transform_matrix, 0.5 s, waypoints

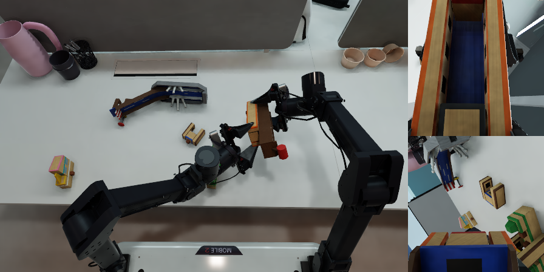R 450 -132 165, 18 88 -45, -47 -32 -82, 69. L 338 -104 216, 66 -75 -8, 46 33 82, 67. Camera 2 7 865, 46 4 -89, 1 -100 -4
right matrix: 0.865 -0.467 0.184 0.450 -0.360 -0.321 0.876 -0.132 -0.350 -0.824 -0.445 0.165; gripper: 0.069
left matrix: 0.588 0.465 0.662 0.338 0.580 0.329 -0.745 -0.104 -0.564 0.822 -0.076 0.216; gripper: 0.067

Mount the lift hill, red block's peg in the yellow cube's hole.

right matrix: 0.862 -0.475 0.179 0.451 -0.359 -0.322 0.876 -0.132 -0.358 -0.819 -0.448 0.162; gripper: 0.026
left matrix: 0.588 0.469 0.659 0.337 0.578 0.326 -0.748 -0.104 -0.566 0.821 -0.079 0.215; gripper: 0.026
